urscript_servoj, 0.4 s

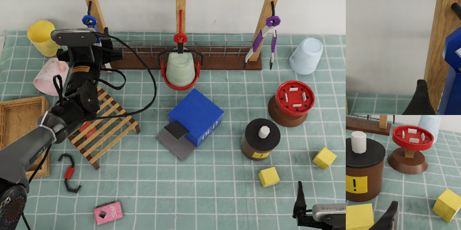R joints -4 -2 1 2 24 -12, 172 -306 119, 94 -7 -34, -1 -98 18, 100. L joints -19 100 -60 -42 -28 30, 506 199 191, 97 -1 -26, 0 -100 4, 46. Camera -4 -1 862, 41 2 -91, 2 -100 -2
servoj([-0.0674, -0.0314, 0.0108, 0.0303, 0.4180, -0.2180]) # right
rq_move(0) # right
servoj([-0.3235, 1.7500, -1.0389, -0.7319, -0.4968, 0.5258]) # left
rq_move(137) # left

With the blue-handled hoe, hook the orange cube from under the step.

servoj([-0.3226, 1.7486, -1.0403, -0.7453, -0.4960, 0.5334]) # left
rq_move(255) # left
